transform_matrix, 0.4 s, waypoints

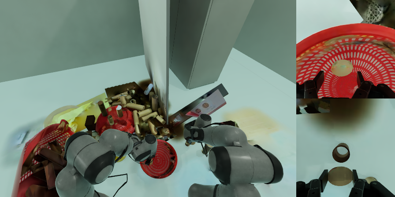R 434 -348 116, 2 1 -100, 43 -90 0, 50. L 314 4 56, 1 1 -100, 93 -38 0, 66. Camera -78 8 1180, 69 1 -73, 0 -100 -1
right matrix: 0.902 0.431 0.015 0.434 0.431 -0.902 0.006 -0.348 0.016 0.001 -1.000 0.116; gripper: 0.050
left matrix: 0.375 0.927 0.009 0.314 0.927 -0.375 0.009 0.004 0.011 0.005 -1.000 0.056; gripper: 0.066

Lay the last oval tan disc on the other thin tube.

right matrix: 0.911 0.413 0.004 0.463 0.413 -0.911 0.000 -0.334 0.003 0.002 -1.000 0.100; gripper: 0.009
left matrix: 0.341 0.940 0.003 0.313 0.940 -0.341 0.000 0.003 0.001 0.003 -1.000 0.025
